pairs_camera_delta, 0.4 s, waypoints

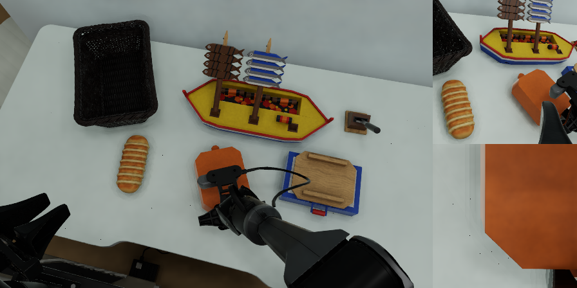R 33 166 781, -2 29 96, 97 -22 8, 20. L -233 90 471, 55 -50 67, 84 30 -46, 36. Camera 823, 0 -37 -93

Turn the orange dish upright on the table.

R: position x=-16 y=-30 z=-133 rotation rx=-1.1 ry=-21.7 rz=+14.1 grip=-20 | L: position x=+77 y=-30 z=-29 rotation rx=-7.6 ry=+28.9 rz=-6.8 grip=-1
